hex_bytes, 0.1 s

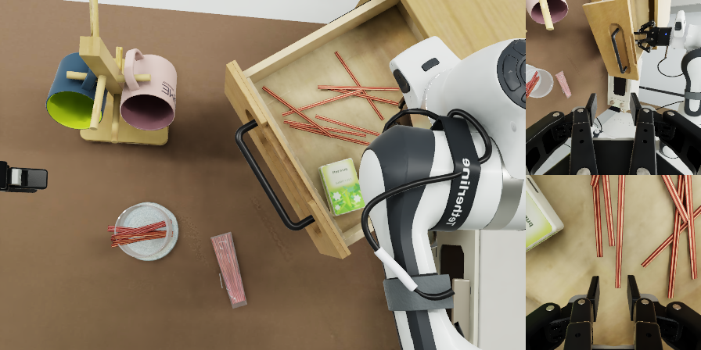R 264 769 133, -4 100 0, 24 1 97, 29. L -204 608 50, 87 50 0, 50 -87 1, 44. Camera 1010, 9 99 10, 100 -9 0

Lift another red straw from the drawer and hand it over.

8018038057F38017FCA9A8058007FF8008008007D1
